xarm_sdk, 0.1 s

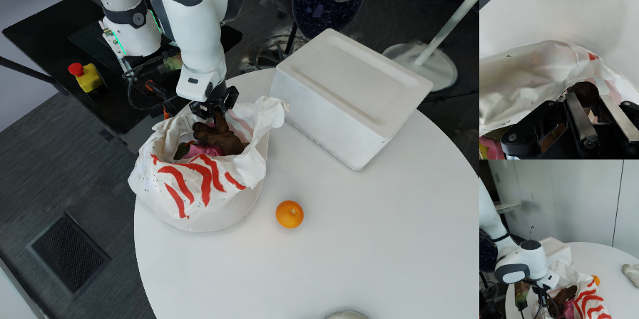R 408 -45 85, 3 6 -100, 40 91 7, 25. Camera 723 -310 614, -30 34 -89, 75 66 0
arm.set_servo_cartesian([408.5, -44.9, 85.3, 176.2, -0.1, 156.3])
arm.set_gripper_position(239)

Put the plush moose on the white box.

arm.set_servo_cartesian([404.3, -45.9, 100.9, 176.2, -0.2, 156.1])
arm.set_gripper_position(3)
